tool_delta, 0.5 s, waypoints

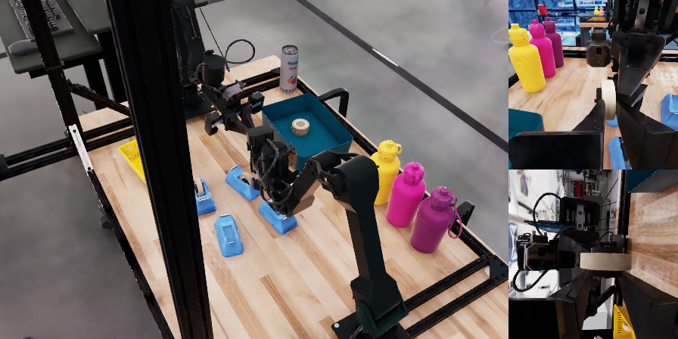R -6 829 940, -30 10 95, 7 99 -8, 25. L -10 821 973, 61 22 -76, -78 0 -62, 11. Camera 981, 0 70 71, 100 0 0

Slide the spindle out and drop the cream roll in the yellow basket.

R498501500501499494489 L491490453500494501489
